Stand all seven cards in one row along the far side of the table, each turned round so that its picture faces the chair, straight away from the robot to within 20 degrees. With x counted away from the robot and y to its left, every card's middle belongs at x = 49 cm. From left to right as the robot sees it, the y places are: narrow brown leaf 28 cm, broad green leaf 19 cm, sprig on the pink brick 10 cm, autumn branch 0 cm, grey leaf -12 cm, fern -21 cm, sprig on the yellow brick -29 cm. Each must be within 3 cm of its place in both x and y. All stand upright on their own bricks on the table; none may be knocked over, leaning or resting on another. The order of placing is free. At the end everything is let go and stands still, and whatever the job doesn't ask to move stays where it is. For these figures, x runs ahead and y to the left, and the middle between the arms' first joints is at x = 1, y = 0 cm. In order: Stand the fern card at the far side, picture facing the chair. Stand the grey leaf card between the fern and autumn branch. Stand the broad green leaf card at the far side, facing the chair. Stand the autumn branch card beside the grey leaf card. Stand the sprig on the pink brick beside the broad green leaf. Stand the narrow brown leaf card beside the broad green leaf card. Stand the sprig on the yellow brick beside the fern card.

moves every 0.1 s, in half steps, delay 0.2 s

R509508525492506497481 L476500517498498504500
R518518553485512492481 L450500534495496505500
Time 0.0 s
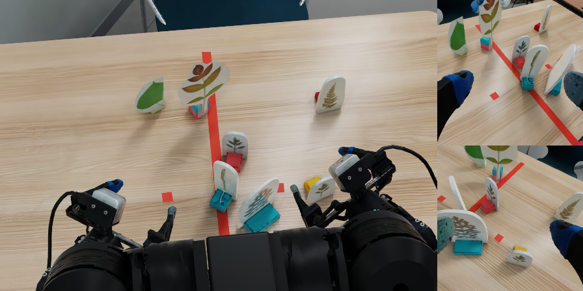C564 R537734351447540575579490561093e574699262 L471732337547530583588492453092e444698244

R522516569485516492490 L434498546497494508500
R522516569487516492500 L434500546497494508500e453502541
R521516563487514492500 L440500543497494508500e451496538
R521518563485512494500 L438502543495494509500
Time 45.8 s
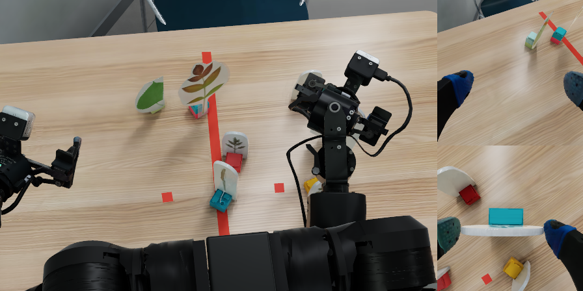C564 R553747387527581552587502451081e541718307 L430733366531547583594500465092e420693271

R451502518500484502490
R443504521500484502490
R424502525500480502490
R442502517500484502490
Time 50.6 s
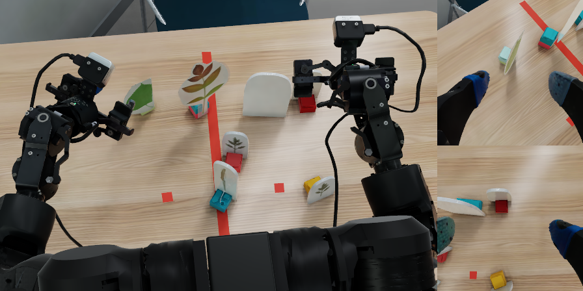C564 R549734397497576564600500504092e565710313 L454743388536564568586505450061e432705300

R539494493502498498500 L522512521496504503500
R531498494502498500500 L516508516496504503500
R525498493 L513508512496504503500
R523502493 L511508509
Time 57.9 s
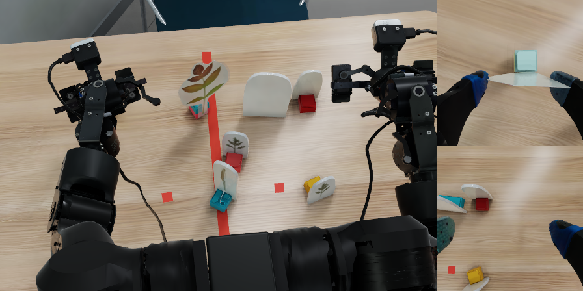C564 R562732394494574567600501508092e572708307 L442760399477580555592500538063e452705317

hold
L515484476
L530468453
L543470447502500498490
L547480445
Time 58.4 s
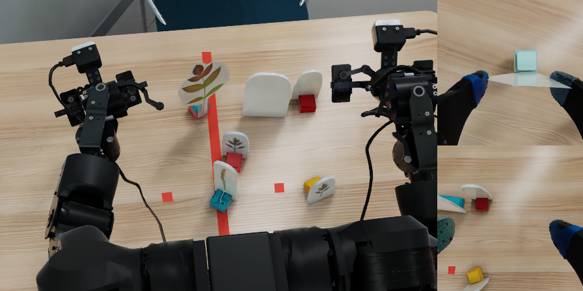C564 R562732394494574567600501508092e572708307 L443758395476581553592501539063e451707314

L543490447502500500490
L541498445e526532449
L541502445502498500490e537532446
L543508447501498494490
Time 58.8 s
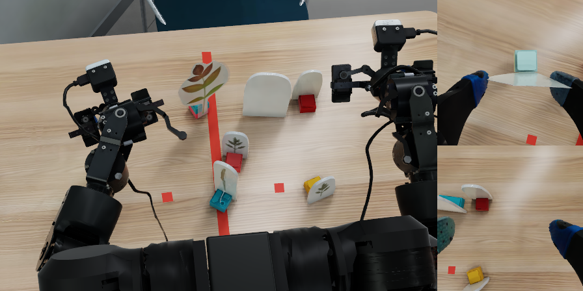C564 R562732394494574567600501508092e572708307 L451755383474581553592502540063e449713304

L524502469
L515504478
L515510478e540514471
L517516476500498500490e548516470
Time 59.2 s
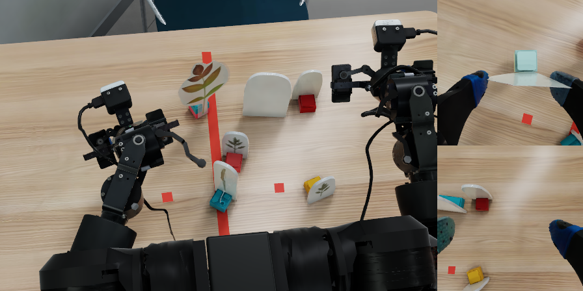C564 R562732394494574567600501508092e572708307 L457756375475581553591501541063e454717295

L519514480
L505508489
L500506496
L500510500e525504491
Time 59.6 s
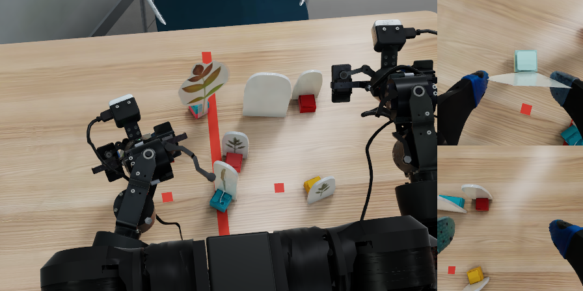C564 R562732394494574567600501508092e572708307 L461759370475581553591501541063e460719291

L500514500e529504493
L502516498
L498514498
L500512500
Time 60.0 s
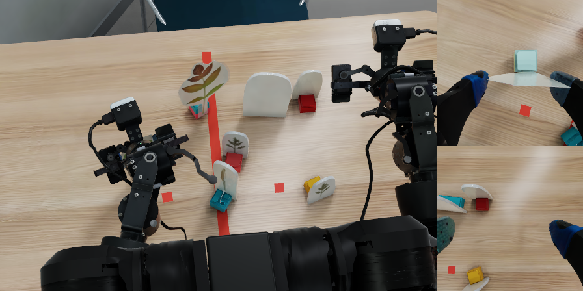C564 R562732394494574567600501508092e572708307 L461761370475580554591501542063e463720289

L500508498500500498528
L500504498500500498528
L500502500500500498523
L500502502500500498506
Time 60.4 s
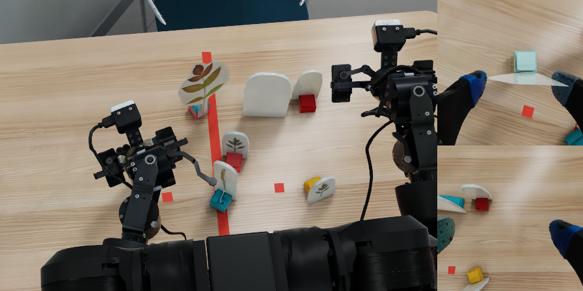C564 R562732394494574567600501508092e572708307 L460763370474580554591502542076e463720289

hold
hold
hold
hold
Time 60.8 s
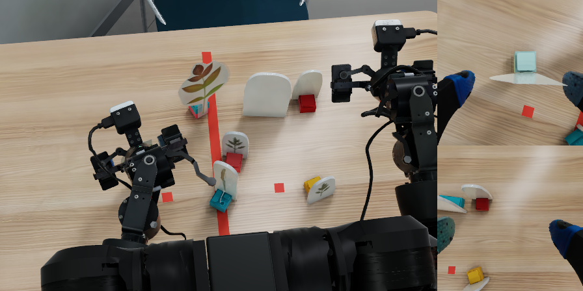C564 R562732394494574567600501508092e572708307 L460763370474580554591501542090e463720288

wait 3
L508468487
L513434473
L516410470502506502500
L516410468500512500500e500502484
L510442483498524500460e495500491
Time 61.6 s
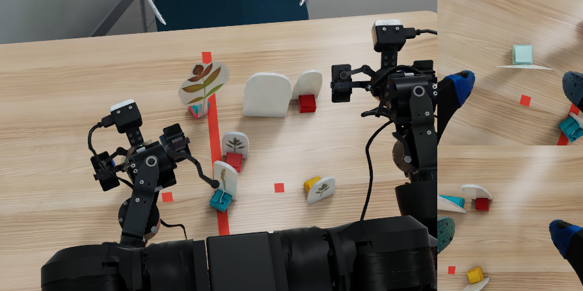C564 R562732394494574567600501508092e572708307 L462755366476582552591501541090e463720287

L504476497494534497460
L494496501490536499468
L489494509494536501487
L491496511494536503500
